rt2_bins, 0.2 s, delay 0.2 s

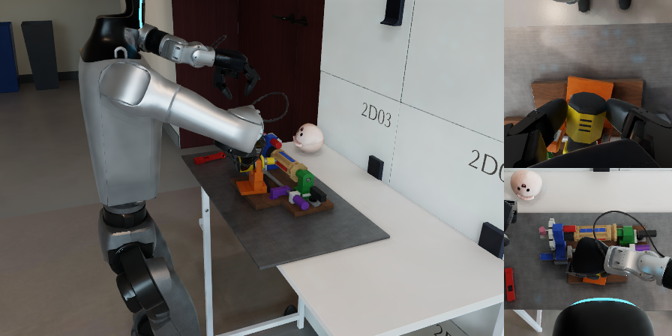R 260 26 83, -1 -10 -100, 1 100 -10, 33, tips -16 63 128, -16 105 125, -50 44 59. L 321 214 199, 16 -4 -99, 95 -25 17, 35, tips 10 61 124, 12 104 130, 46 41 54. Camera -90 -920 514, 34 85 -40, 93 -37 1

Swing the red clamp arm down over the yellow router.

0 127 128 128 128 128 128 255 128 128 128 128 128 128 128 128 128 128 128 128 128 128 128 147 128 128 128 128 128 128 128 128 128
